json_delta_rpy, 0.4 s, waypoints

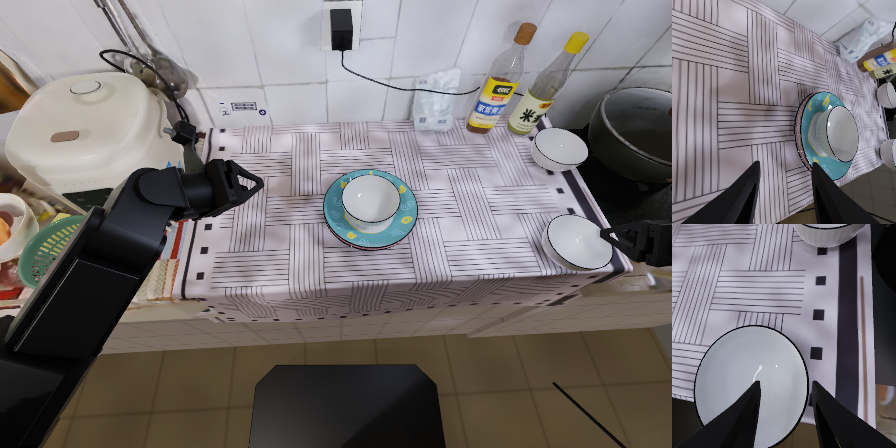R 469 -481 88, 60 23 -76, 17 -97 -16, 39. L 525 175 159, 56 -53 -63, -5 -79 61, 38. Base. Camera 219 27 572, 49 0 -87, 0 -100 -1

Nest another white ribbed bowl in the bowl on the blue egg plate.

{"right": {"position": {"x": -3.1, "y": -11.4, "z": -3.7}, "rotation": {"roll": -0.1, "pitch": 0.1, "yaw": -0.1}}, "left": {"position": {"x": 0.1, "y": -0.1, "z": -0.2}, "grip": 0.40}}
